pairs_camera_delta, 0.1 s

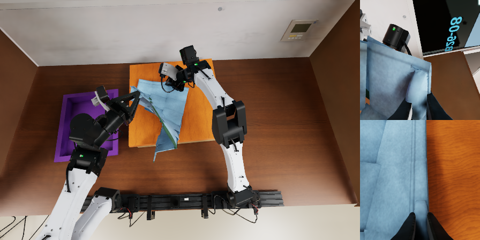R -56 -174 922, -65 10 75, 21 -93 30, 12. L -138 -78 629, 62 -73 28, 9 -29 -95, 13. Camera 918, -1 -42 -91

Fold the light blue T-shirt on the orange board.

R: position x=+39 y=-26 z=-23 rotation rx=+6.2 ry=+2.2 rz=+1.4 grip=-12 | L: position x=+3 y=-11 z=-4 rotation rx=-0.6 ry=+2.3 rz=+1.5 grip=-13
